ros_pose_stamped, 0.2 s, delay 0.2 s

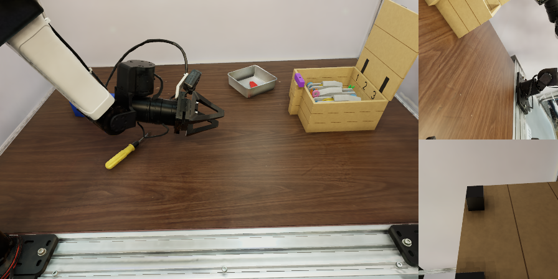R 348 -451 239, 92 39 2, -3 12 -99, 57. L 263 4 95, 2 -98 -21, -54 -18 82, 63. Camera -215 10 454, 75 1 -66, -1 -100 -3
right_pose: {position: {x: 0.3475, y: -0.4508, z: 0.2389}, orientation: {x: -0.561, y: 0.421, z: -0.356, w: 0.618}}
right_gripper: {position: 0.0572}
left_pose: {position: {x: 0.2629, y: 0.0042, z: 0.0948}, orientation: {x: 0.747, y: -0.215, z: 0.183, w: 0.601}}
left_gripper: {position: 0.0626}

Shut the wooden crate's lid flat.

right_pose: {position: {x: 0.3531, y: -0.4513, z: 0.2522}, orientation: {x: -0.560, y: 0.408, z: -0.371, w: 0.619}}
right_gripper: {position: 0.0580}
left_pose: {position: {x: 0.2629, y: 0.0042, z: 0.0947}, orientation: {x: 0.748, y: -0.215, z: 0.183, w: 0.601}}
left_gripper: {position: 0.0619}
